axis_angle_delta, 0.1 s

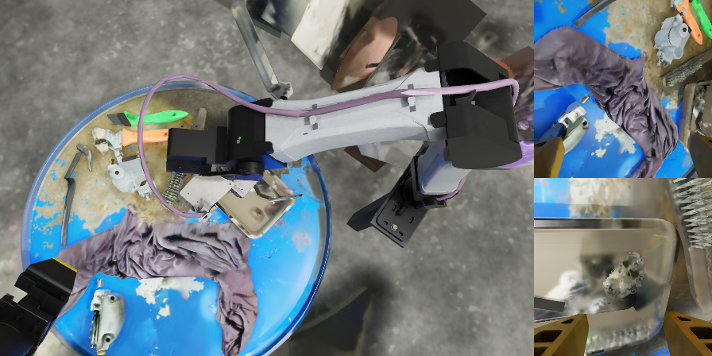R 316 -108 73, 26 -2 -97, 97 -4 26, 49. L 369 201 177, 24 -48 -84, -2 -87 49, 82. Camera 164 10 742, 12 -22 -97, -79 -61 4

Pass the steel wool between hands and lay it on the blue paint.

right position: 0.5 0.3 -1.0; rotation: 0.00 -0.70 -0.72 3.4; gripper: 4.9
left position: 0.0 0.0 0.0; gripper: 8.2
